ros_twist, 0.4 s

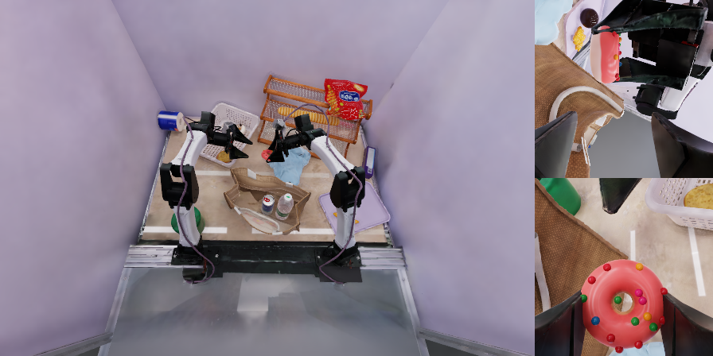R 400 10 191, -13 95 -28, 93 2 -36, 56. L 407 101 225, 6 -95 -32, 36 -28 89, 63. Camera -108 49 967, 45 -4 -89, 0 -100 5

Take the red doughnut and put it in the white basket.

right_twist: {linear: {x: 0.002, y: -0.001, z: -0.001}, angular: {x: 0.00, y: 0.00, z: 0.00}}
right_gripper: {position: 0.046}
left_twist: {linear: {x: 0.000, y: 0.000, z: 0.000}, angular: {x: 0.00, y: 0.00, z: 0.00}}
left_gripper: {position: 0.063}
